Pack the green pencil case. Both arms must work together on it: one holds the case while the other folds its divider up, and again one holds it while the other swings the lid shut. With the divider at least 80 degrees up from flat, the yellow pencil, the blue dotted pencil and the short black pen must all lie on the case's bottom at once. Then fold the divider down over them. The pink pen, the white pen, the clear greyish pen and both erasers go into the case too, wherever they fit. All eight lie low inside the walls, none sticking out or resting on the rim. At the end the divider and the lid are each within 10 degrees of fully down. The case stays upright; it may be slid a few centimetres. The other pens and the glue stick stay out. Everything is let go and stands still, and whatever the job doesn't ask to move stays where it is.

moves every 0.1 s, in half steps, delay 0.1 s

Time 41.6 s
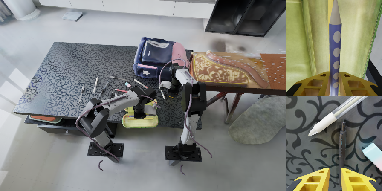C559 R550727387499600497535503594013 L494717343499600501503501400009

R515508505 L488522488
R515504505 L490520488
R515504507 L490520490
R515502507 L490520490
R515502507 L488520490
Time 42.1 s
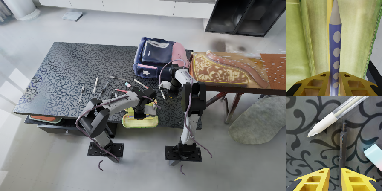C559 R550728387499600497535503594013 L494718343499600501503501400009

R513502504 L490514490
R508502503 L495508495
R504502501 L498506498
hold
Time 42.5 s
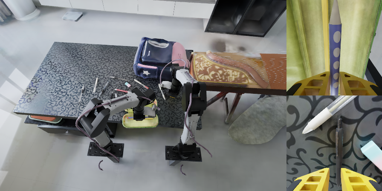C559 R551729387501600497536502593013 L493720342497600499502499400009

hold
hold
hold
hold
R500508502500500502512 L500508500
